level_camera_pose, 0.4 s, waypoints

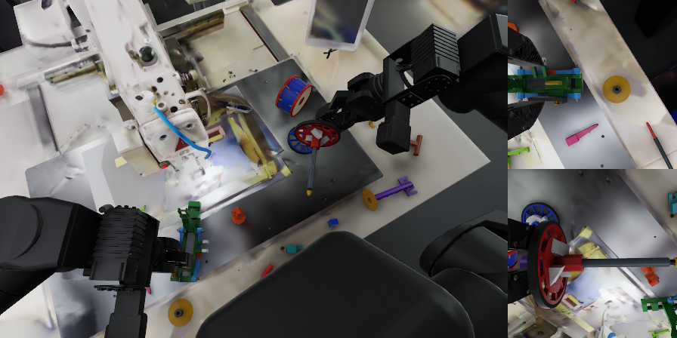R 145 528 332, -45 89 9, -87 -46 18, 20. L -167 602 49, 0 100 0, -100 0 3, 44. Camera 757, 0 92 39, 100 0 0
R536632333455589509413454518020 L458651262500600500400500503044

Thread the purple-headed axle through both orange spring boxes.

R536632333455589509413454518000 L458660262500600500400500503034
